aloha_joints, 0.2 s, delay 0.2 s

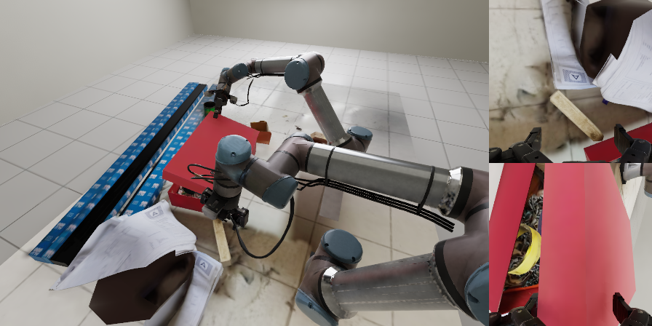R joints 74 -48 63 -71 -41 305, 717 -173 193, -14 83 -54, -34 48 81, 87. L joints 81 -117 126 -109 -89 86, 355 401 250, 17 -2 -98, 98 -7 18, 87. Camera 110 769 872, 31 -68 -66, -91 -42 0
[1.410, -2.046, 2.207, -1.911, -1.552, 1.496, 1.00, 1.295, -0.833, 1.092, -1.236, -0.716, 5.315, 0.99]

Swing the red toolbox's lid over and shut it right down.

[1.410, -2.046, 2.207, -1.911, -1.552, 1.496, 1.00, 1.303, -0.772, 1.072, -1.287, -0.710, 5.453, 0.99]
